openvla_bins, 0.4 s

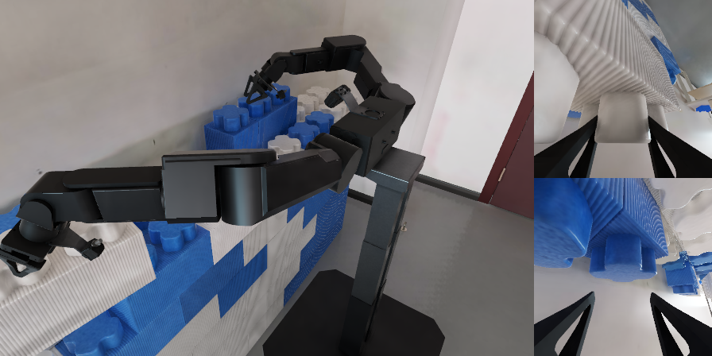R -70 -301 1300, -68 67 31, 17 55 -81, 70. L -429 147 629, -53 69 49, -1 57 -82, 55. Camera 1640, 0 -83 -56

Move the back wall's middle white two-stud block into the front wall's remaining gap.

128 128 128 128 128 128 183 122 131 121 129 123 124 101
